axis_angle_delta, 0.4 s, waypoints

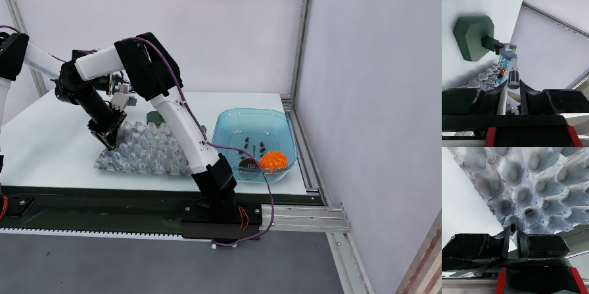R 213 46 66, 36 -20 -91, -50 -87 0, 12. L 466 43 146, 28 -93 -25, 34 -15 93, 24. Camera -552 -333 565, 84 5 -55, 5 -100 0

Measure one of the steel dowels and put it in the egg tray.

right position: 0.1 0.1 -0.2; rotation: 0.90 -0.44 0.01 0.4; gripper: 2.7
left rotation: 0.05 -0.97 -0.25 0.1; gripper: 0.0
